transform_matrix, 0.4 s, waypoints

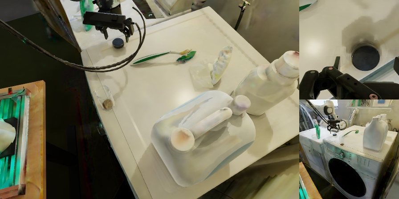R 593 212 32, 0 0 -100, -89 46 0, 88. Camera 578 -350 542, 12 44 -89, 96 -27 0
matrix: -0.461 -0.887 -0.002 0.593 -0.887 0.461 -0.002 0.212 0.003 0.001 -1.000 0.032; gripper: 0.088

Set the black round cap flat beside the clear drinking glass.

matrix: -0.484 -0.875 -0.002 0.594 -0.875 0.484 -0.002 0.214 0.003 0.001 -1.000 0.015
